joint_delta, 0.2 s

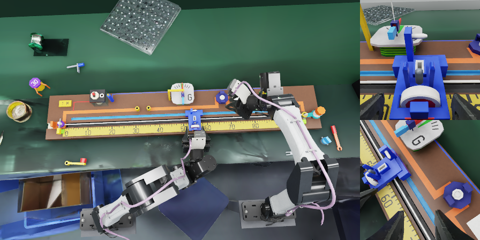R joints 4 102 77 -41 -37 -42, 395 -179 162, 27 62 -74, 83 -53 -14, 27. L joints -66 132 57 51 -63 -20, 326 -46 61, 98 -1 -18, -1 -100 -2, 58. Camera 81 24 1084, 27 -1 -96, -5 -100 0

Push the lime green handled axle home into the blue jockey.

R500500500500500500501 L486486489490484487500
